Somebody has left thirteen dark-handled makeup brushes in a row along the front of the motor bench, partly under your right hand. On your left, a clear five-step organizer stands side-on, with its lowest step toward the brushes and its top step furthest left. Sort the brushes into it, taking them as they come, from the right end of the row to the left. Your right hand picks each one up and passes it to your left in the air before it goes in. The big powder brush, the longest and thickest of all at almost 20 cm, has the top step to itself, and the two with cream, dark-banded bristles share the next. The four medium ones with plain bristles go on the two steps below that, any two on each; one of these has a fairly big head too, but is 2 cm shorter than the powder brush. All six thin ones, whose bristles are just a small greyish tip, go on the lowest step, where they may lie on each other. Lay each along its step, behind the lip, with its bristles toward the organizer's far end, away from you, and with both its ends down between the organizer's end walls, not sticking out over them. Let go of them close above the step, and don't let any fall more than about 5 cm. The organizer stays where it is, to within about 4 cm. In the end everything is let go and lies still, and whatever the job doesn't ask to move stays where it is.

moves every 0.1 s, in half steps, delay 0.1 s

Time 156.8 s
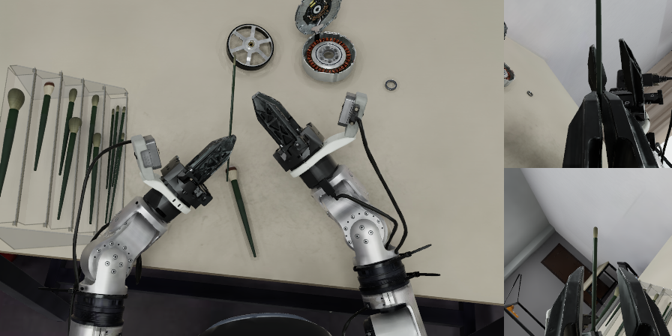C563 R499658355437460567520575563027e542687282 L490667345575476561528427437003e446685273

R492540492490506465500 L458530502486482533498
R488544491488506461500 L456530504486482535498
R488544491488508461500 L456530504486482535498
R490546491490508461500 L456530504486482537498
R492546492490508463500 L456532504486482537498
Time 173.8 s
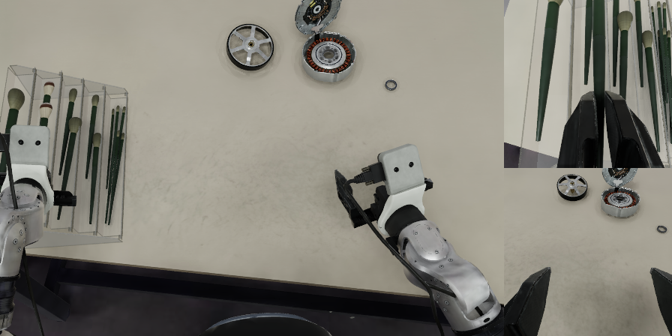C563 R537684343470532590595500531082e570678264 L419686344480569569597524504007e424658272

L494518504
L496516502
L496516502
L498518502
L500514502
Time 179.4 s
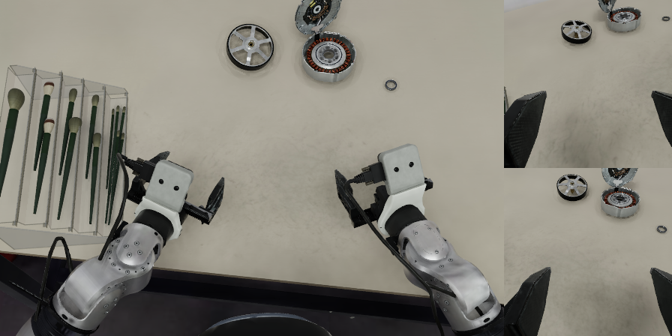C563 R537684343470532590595500531082e570678264 L477680341537536586589513456081e431674271

hold
hold
hold
hold
hold
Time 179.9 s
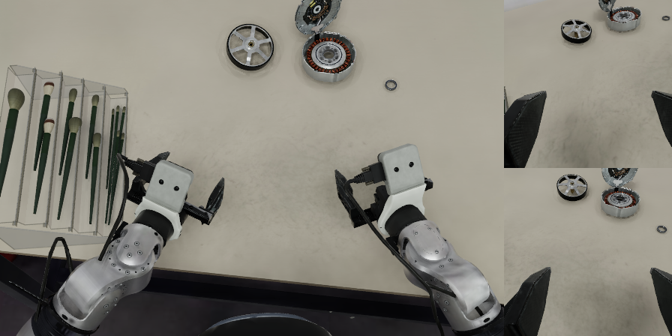C563 R537684343470532590595500531082e570678264 L477680341537536586589513456081e431674271

hold
hold
hold
hold
hold
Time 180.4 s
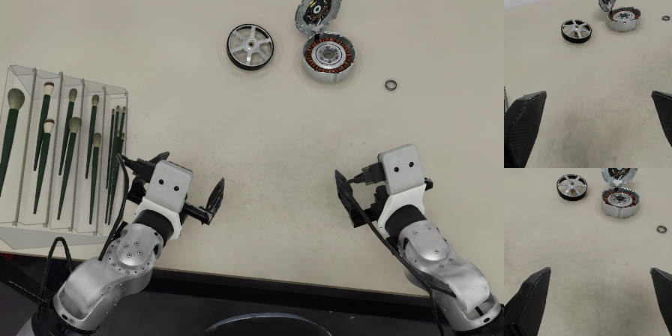C563 R537684343470532590595500531082e570678264 L477680341537536586589513456081e431674271

done
